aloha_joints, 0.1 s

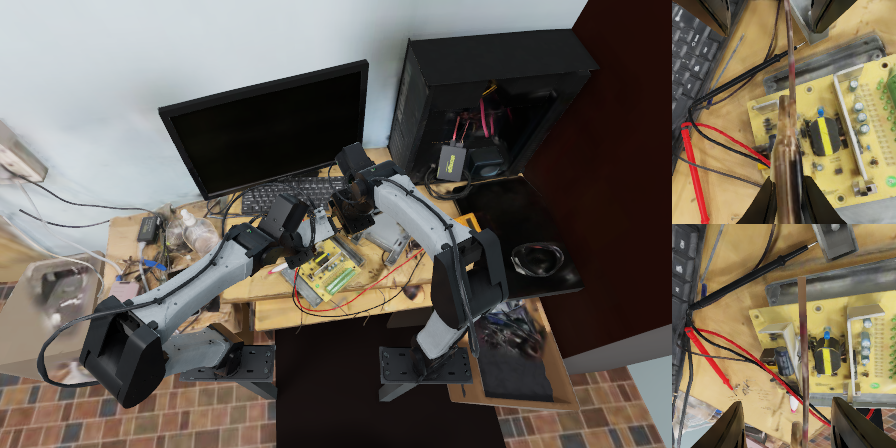R joints 28 94 77 -55 -12 88, 304 -26 146, 16 32 -93, -82 -48 -31, 43. L joints -35 68 47 -34 0 29, 253 50 139, 47 -33 -82, -83 -48 -28, 14. Camera -145 -8 893, 51 -1 -86, 1 -100 2
[-0.616, 1.185, 0.814, -0.586, 0.006, 0.510, 0.14, 0.493, 1.647, 1.350, -0.968, -0.206, 1.535, 0.44]

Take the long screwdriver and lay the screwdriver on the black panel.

[-0.620, 1.179, 0.840, -0.561, 0.017, 0.522, 0.00, 0.502, 1.661, 1.341, -0.958, -0.186, 1.546, 0.43]
